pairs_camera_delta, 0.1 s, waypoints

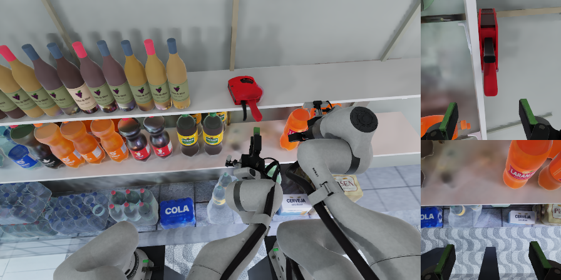R 366 -6 874, -3 13 99, 100 -9 4, 86. L 179 -27 885, 10 -90 42, -2 -42 -91, 73. Camera 1116, -2 -57 -82

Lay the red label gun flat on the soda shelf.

L: position x=+5 y=-45 z=+19 rotation rx=+0.2 ry=-0.3 rz=+0.2 grip=+1
